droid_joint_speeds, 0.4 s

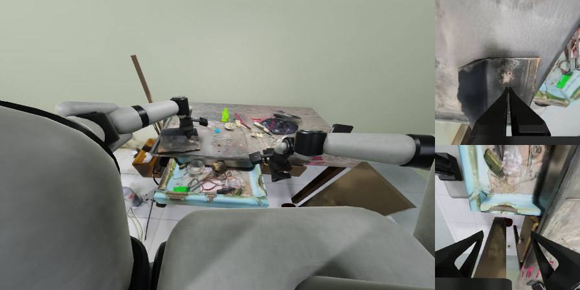R joints -54 74 -75 -141 -8 57 -57, 351 -186 59, 2 -1 -100, 100 0 2, 89. L joints -59 36 -59 -81 -11 41 -74, 577 199 54, 0 -1 -100, -99 -16 0, 3. Torso joints 480. Base. Camera 66 60 510, 70 -3 -71, -2 -100 2

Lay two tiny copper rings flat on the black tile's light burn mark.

[0.00, 0.00, 0.00, 0.00, 0.00, 0.00, 0.00, 0.01, 0.03, -0.08, 0.03, 0.10, -0.05, -0.02, 0.02, 1.00, 0.000, 0.000, 0.000, 0.000]
